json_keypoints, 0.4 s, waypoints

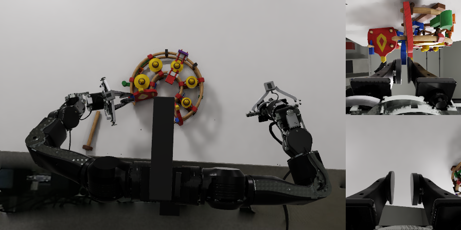R 287 -306 148, 45 11 -89, -26 97 -1, 25. L 279 148 112, 30 -88 -36, 95 31 2, 10. Camera 10 -17 1560, 15 1 -99, 7 -100 0
{"right": {"points": [232.7, -319.8, 254.4, 292.7, -328.0, 148.4, 281.1, -284.7, 147.9]}, "left": {"points": [242.7, 253.8, 155.6, 292.7, 152.6, 112.3, 264.6, 143.3, 111.6]}}

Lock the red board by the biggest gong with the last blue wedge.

{"right": {"points": [232.9, -319.7, 254.3, 292.9, -328.2, 148.2, 281.0, -284.2, 147.8]}, "left": {"points": [240.5, 254.0, 153.4, 284.8, 150.8, 109.8, 265.7, 144.7, 109.6]}}
